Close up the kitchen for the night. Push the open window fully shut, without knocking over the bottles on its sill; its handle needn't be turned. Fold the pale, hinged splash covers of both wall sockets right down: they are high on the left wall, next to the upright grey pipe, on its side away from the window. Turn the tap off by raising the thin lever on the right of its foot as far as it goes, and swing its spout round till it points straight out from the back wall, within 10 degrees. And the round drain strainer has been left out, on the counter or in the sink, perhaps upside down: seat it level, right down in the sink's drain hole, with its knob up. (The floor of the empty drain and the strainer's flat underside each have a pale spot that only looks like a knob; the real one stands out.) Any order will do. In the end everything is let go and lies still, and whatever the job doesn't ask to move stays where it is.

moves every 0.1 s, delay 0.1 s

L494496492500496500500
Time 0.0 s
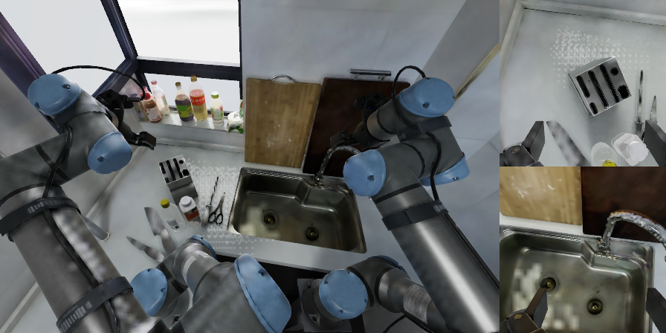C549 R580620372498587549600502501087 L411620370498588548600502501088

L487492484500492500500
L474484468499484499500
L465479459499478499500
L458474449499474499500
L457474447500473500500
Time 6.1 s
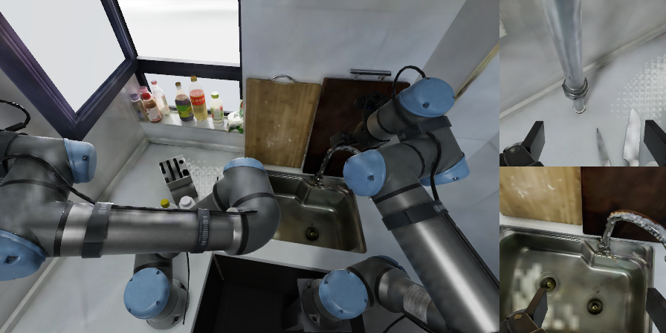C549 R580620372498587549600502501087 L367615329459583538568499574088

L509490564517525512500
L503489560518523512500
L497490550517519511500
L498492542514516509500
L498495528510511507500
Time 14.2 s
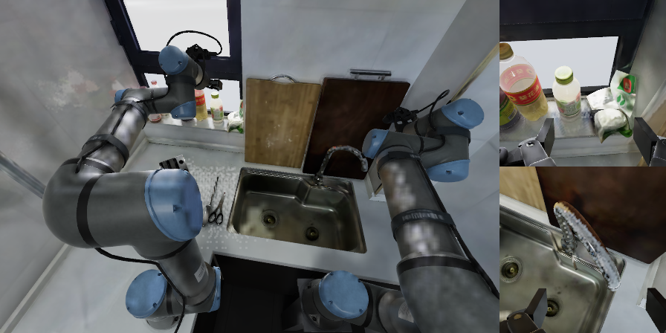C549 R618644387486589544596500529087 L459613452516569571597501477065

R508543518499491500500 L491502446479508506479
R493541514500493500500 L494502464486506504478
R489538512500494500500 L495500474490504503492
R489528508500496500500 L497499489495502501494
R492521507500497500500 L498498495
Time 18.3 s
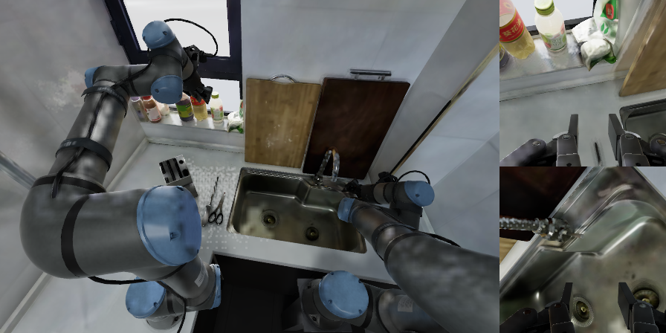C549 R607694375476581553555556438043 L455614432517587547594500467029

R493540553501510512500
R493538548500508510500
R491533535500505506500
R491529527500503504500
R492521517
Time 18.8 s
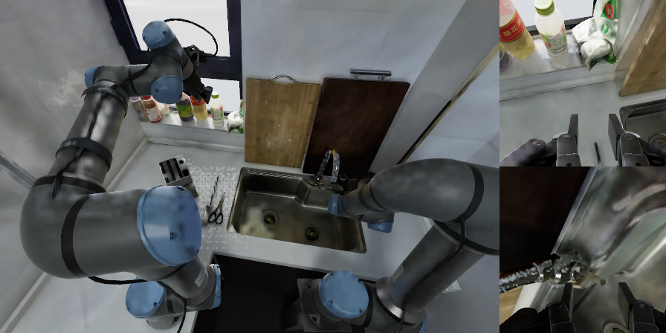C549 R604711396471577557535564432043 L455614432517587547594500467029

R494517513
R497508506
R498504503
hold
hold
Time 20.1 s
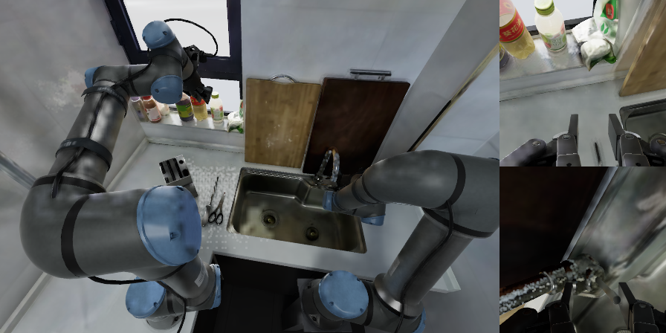C549 R600711404471576558534565432043 L455614432517587547594500467029

R497492507
R498493505
R499496503
R499497502
R499497502
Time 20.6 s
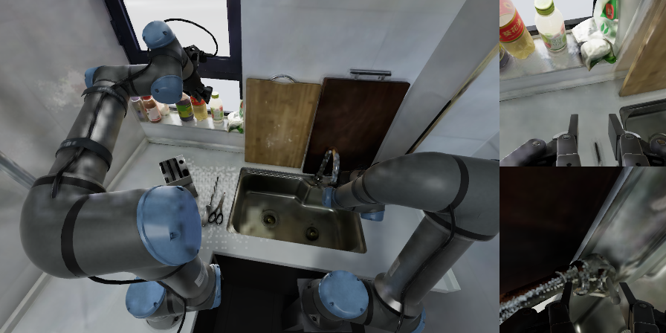C549 R599709406471577557534564431044 L455614432517587547594500467029

R499497502
R499497502
R499497502
R499497502
R499497502
R499497502
R499497502
R499497502
R499497502
R499497502
R503493493
R508489485
R510482468499494496500
R508480457497490493500
R497498454494481488511
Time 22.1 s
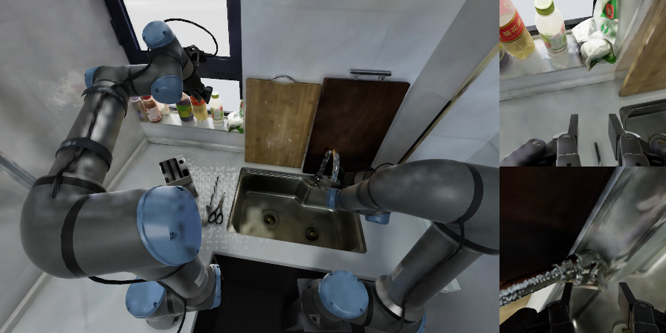C549 R602705399471578556538563432043 L455614432517587547594500467029

R488521458493476485511
R482538462491472482518
R482538462492472482508
R482538463491472482515
R482539463491472483508
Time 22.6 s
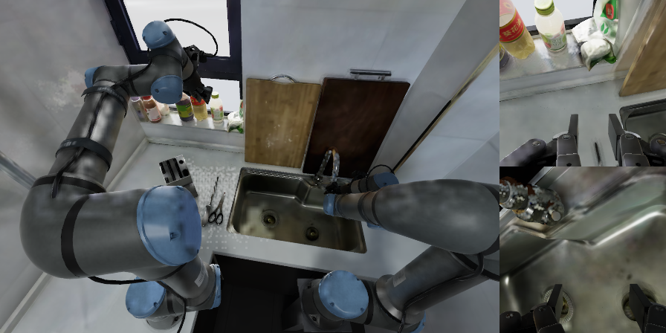C549 R597715380474590535575541449062 L455614432517587547594500467029

R482538463491472482515
R483539462491472482507
R483541463491472483514
R484543465492473484507
R487543475494479487510
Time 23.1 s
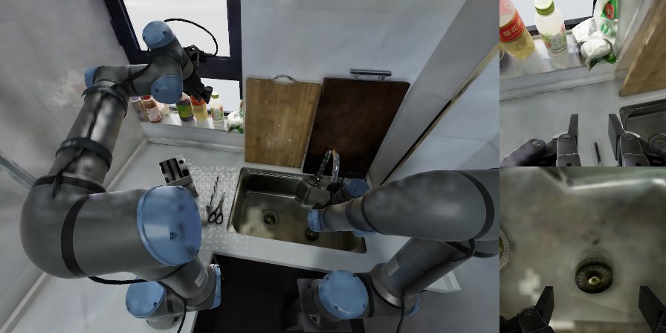C549 R589733364491599513598511485081 L455614432517587547594500467029

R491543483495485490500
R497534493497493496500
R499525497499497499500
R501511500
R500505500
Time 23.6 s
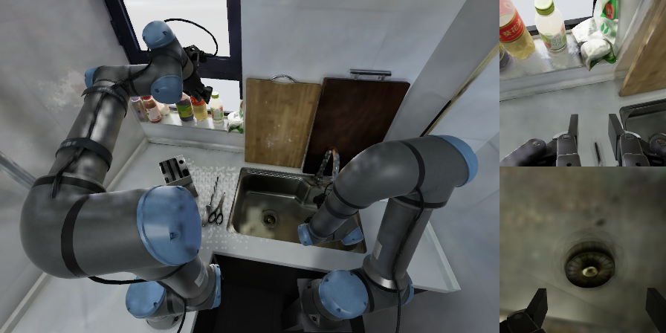C549 R586748359499600507600501502087 L455614432517587547594500467029

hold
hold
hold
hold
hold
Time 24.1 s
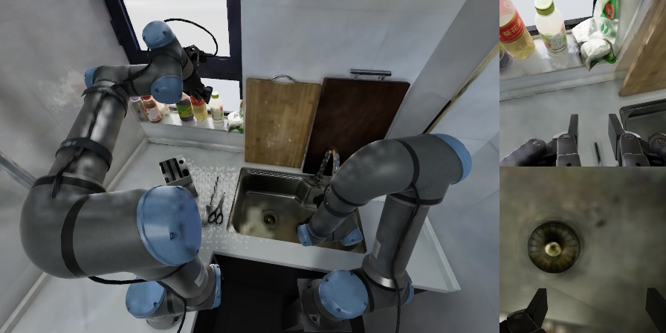C549 R586749359499600507600501502087 L455614432517587547594500467029

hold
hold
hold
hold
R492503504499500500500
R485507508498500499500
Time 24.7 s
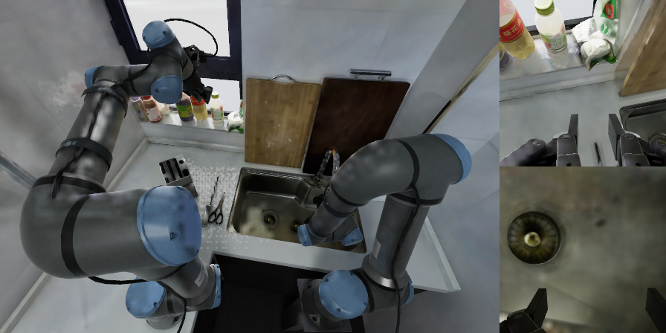C549 R586749359499600507600501502087 L455614432517587547594500467029

R470512517497500500500
R463516522496500500500
R461516523496500500500
R466514520497500500500
R476509514
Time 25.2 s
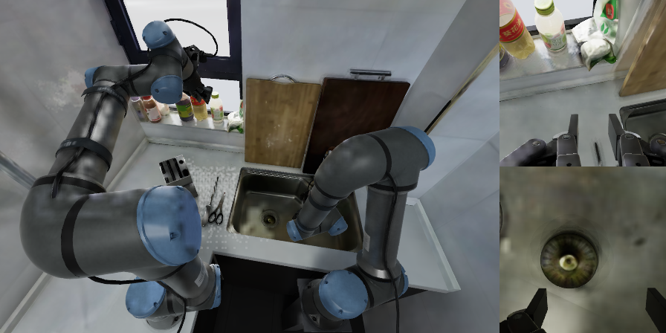C549 R572755366500600502600500502087 L455614432517587547594500467029

R483506510499500500500
R492503505
R496501503
hold
hold
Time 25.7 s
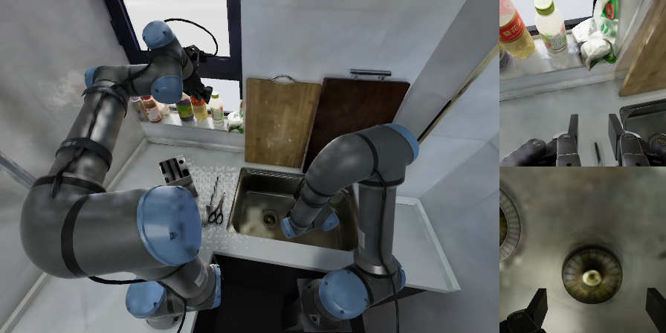C549 R566757369500600500600500502087 L455614432517587547594500467029

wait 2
R499508501
R499516501
R499524500
R499524500
R499522500
R500518500
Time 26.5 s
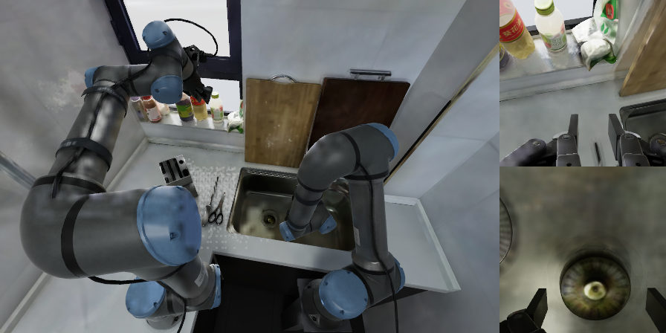C549 R566765369500600500600500502087 L455614432517587547594500467029

R500515500
R500513500
R500508500500500500460
R500503500500500500460
R500501500500500500460
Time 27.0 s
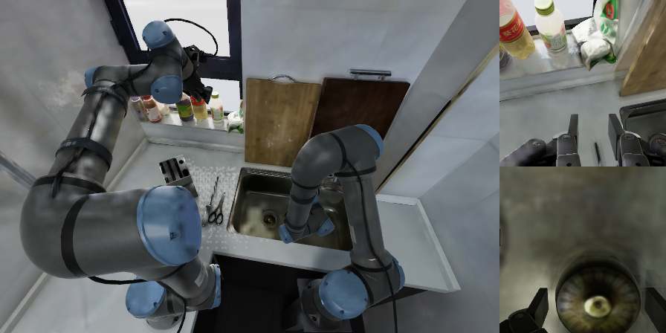C549 R566771369500600500600500502078 L455614432517587547594500467029

R500501499500500500460
R500501500500500500460
R500500499499500500460
R501500499
hold
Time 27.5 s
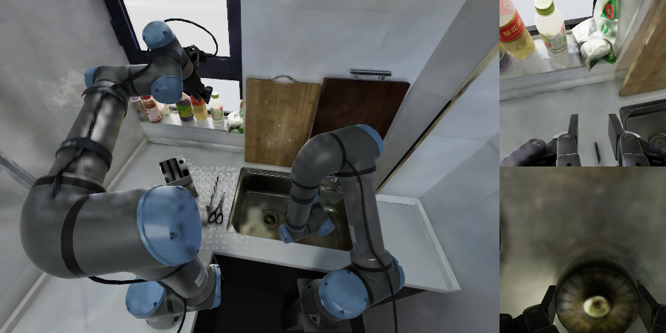C549 R566771370500600500600500502071 L455614432517587547594500467029

hold
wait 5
R500490500
R500479500
R488459503503500503490
R477448506505500505490
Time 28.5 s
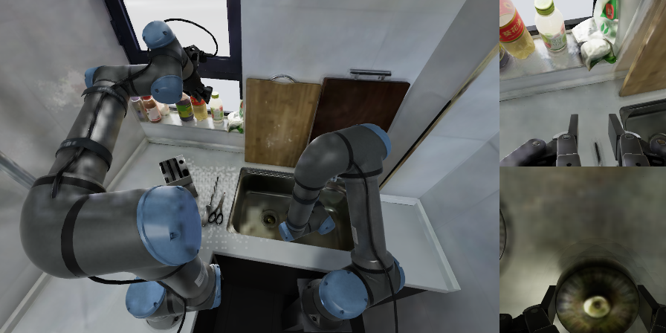C549 R566766370500600500600500502071 L455614432517587547594500467029

R457446511509500510490
R447453514511500513490
R440456515513500515490
R442453515514500515490
R447446514514500516490 L503501497497502497500
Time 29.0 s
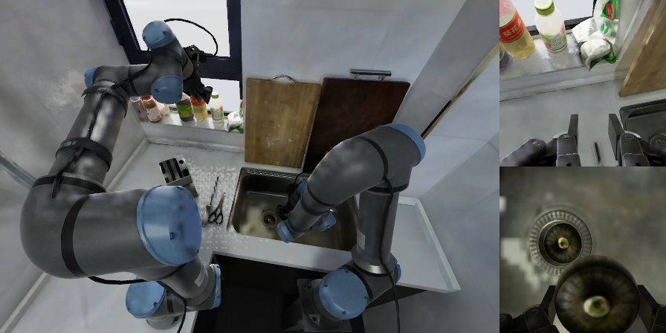C549 R545743375482597515598517503071 L455614432517587547594500467029

R452442513514500517490 L506503494493503494500
R459436512514500517490 L511505488486506487500
R463434510515500517490 L515508484482508483500
R469430509515500517490 L517508481478511479500
R472430508515500517490 L518509481477511479500
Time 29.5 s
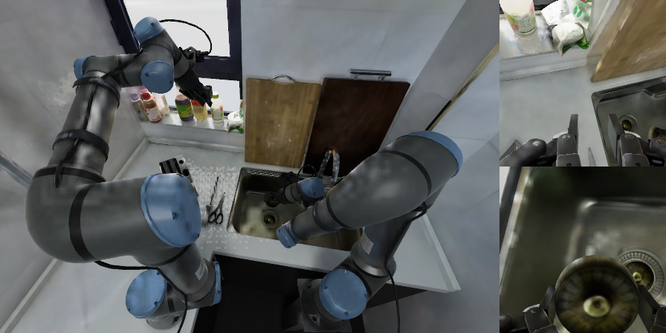C549 R525716381458583536591541510071 L460616427535589529589478461029

R475428508515500517490 L518508481477511478500
R476428507515500517490 L519508480477511478500
R476427507514500517490 L518508480477511478500
R476427507514500517490 L518508480476511479500
R476426508515500517490 L518508480477511479500
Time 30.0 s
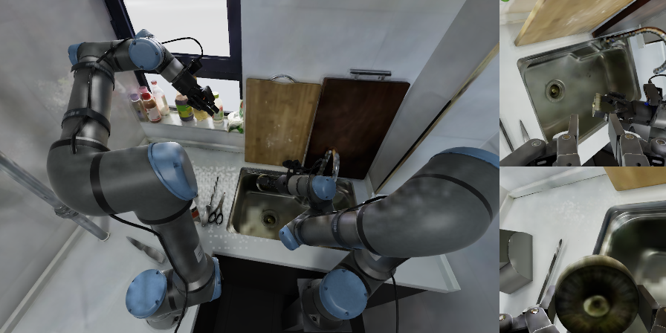C549 R514683384439559553577560522071 L468619417566574488567435463029

R476427507515500517490 L518507480477512478500
R476427507515500517490 L517507480477511478500
R476426507515500517490 L517507481476511478500
R477428507515500516490 L517507481477511479500
R478430507514500516490 L517506482478511479500
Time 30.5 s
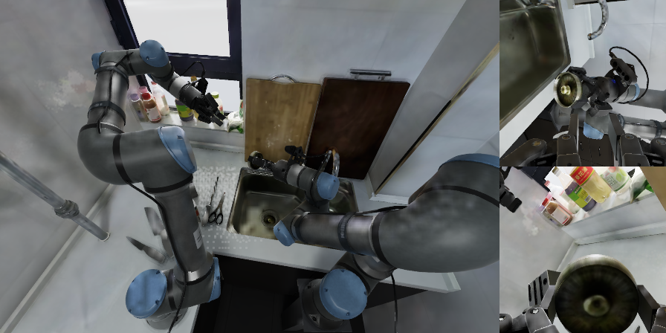C549 R503650388427526564559572538071 L476622408580537453534407484029

R482441505512500514490 L514505485482509483500
R485451504510500512490 L512505488485507486500
R489467503506500508490 L508504492489505490500
R491476503504500505490 L506503493491504492500
R496489501502500502490 L503502496495502496500
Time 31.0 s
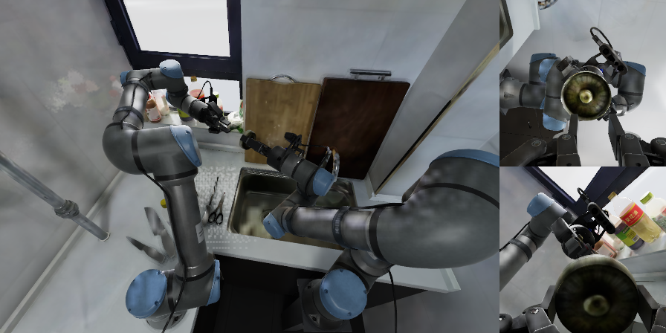C549 R495627390425502566545574549071 L482624402579504438510401506029

R498495500 L502501498
hold
hold
hold
L508500495
L515500489
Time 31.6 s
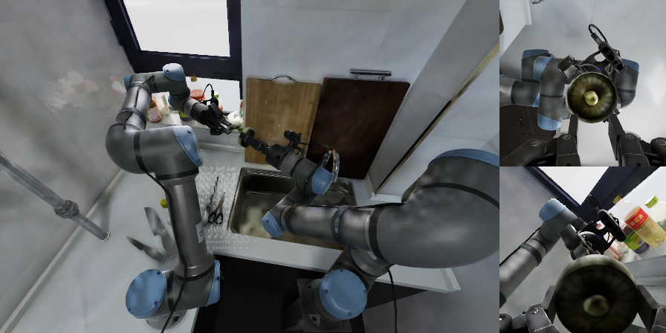C549 R495625390425500566544574550071 L483624401578500437507401509029

L525499481
L529498477
L526499479
L520499483
L513499488
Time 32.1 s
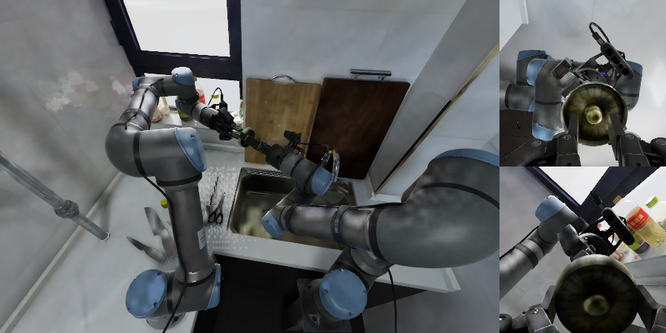C549 R495625390425500566544574550071 L493624393578500437507401509029

L511499490
L506499495501500500471
L503499498501500500471
L500499500500500500472
L499499500500501500485
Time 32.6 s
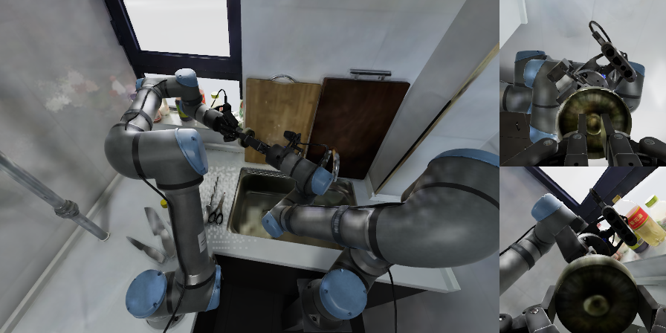C549 R495625390425500566544574550071 L497624390578500437507401509015

L499499500500500500485
L499499500500500500485
hold
hold
hold
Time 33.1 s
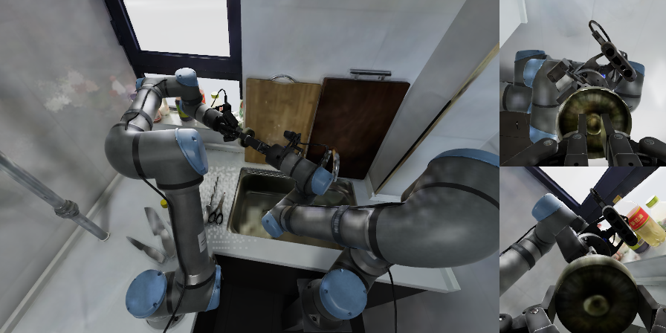C549 R495625390425500566544574550071 L497624390578500437507401509015

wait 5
R501499500500500501517
R501499500500500501517
R501499500500500500517
R500501500500500499512
hold
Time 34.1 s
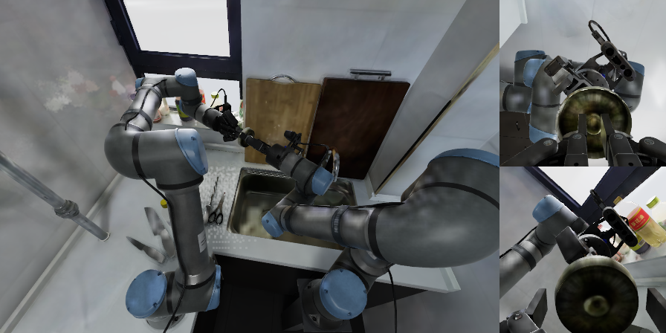C549 R495624390425500566544574550087 L496624390578500437507401509015

hold
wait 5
R509501492
R518500485
R541497478500503491500 L493501507
R557495477500506482500 L485502514500500501490
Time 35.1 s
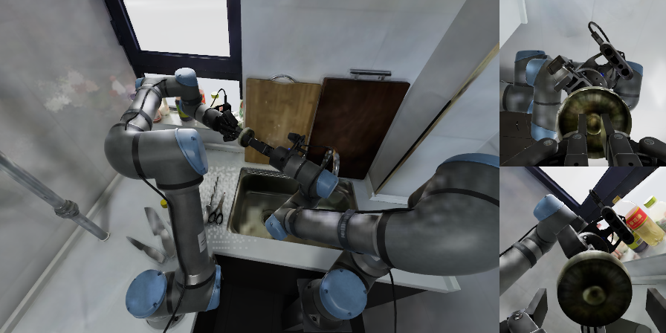C549 R499625387425501566545574550087 L496624390578500437508401509015

R573492477501509473500 L492521515505497511490
R576493479501510470500 L506540511509494520490
R578492481501510468500 L520554505513491527490
R578491481501510468500 L525554502513491527490
R576490482501510469500 L527555499513491528490
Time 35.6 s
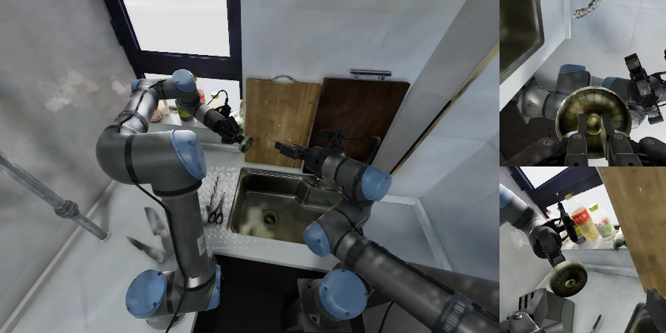C549 R532622378442531576579546542087 L497639395579527445532405499015

R575490482502510469500 L528555499513491528490
R564491485501509474500 L527557499513491529490
R554492487501508477500 L527558498513491529490
R537495491500505485500 L526561497513492529490
R526496493501503489500 L526564495513492528490
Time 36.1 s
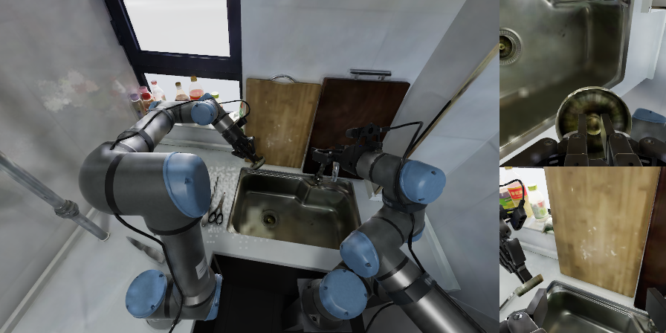C549 R561619371471549582595507530087 L510665395562570466572431488015

R513498497500502495500 L525567494512492526490
R505498498 L524568492511492525490
L521569489510493522490
L520571487509494520490
L517571484508495517490
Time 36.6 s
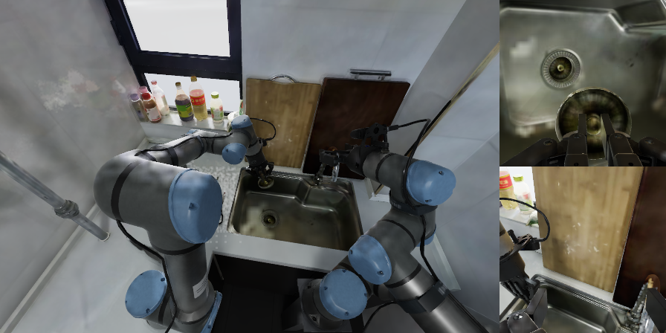C549 R566618369477550583596500527087 L520696391531594487594467489015

L516571483507495515490
L512571480505496512490
L511571479504497510490
L510569479504497509490
L510567479504497509490
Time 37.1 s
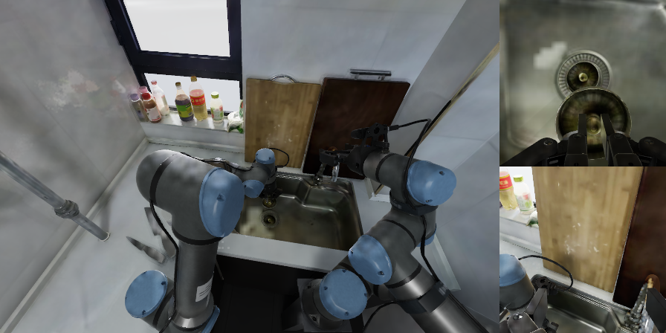C549 R566618369476550583596500527087 L527728383511599498599489493015

L509557482503498508490
L507548485502499506490
L505532490502499504490
L503524493501499503490
L502512496
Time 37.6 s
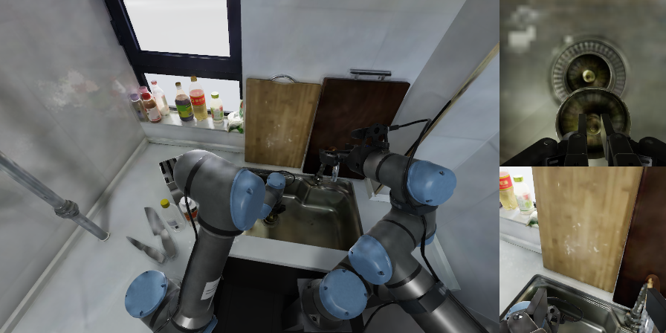C549 R566618369476550583596500527087 L530749377501600503600499496015

L501506498
hold
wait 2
L500508506
L500515512
L500524519
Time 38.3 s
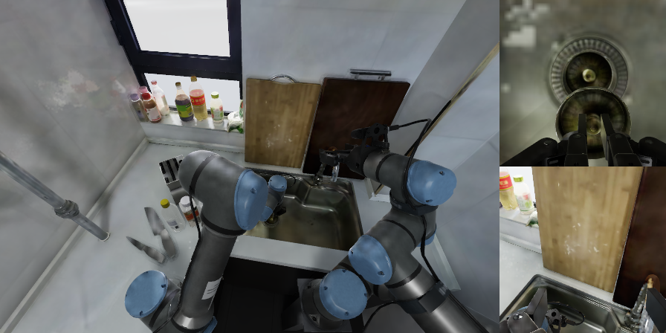C549 R566618369476550583596500527087 L530753377500600503600500496015

L500528520
L500527516
L499524510
L499518504
L499517502
